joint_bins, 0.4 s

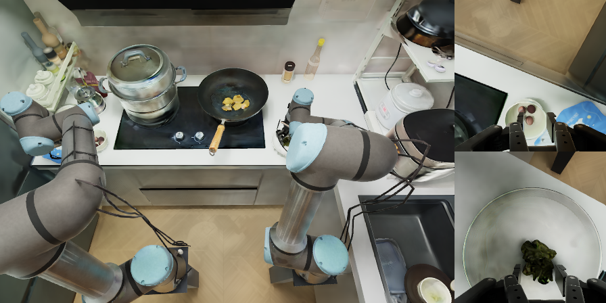R joints 77 -69 114 -137 -88 -37, 558 -268 31, 4 2 -100, -41 91 0, 50. L joints 117 -77 99 -123 -96 7, 491 649 194, 21 0 -98, -33 94 -7, 34. Camera -97 48 1067, 50 -2 -87, -5 -100 0

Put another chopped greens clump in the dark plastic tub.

128 129 129 126 128 128 146 128 128 128 128 128 128 99
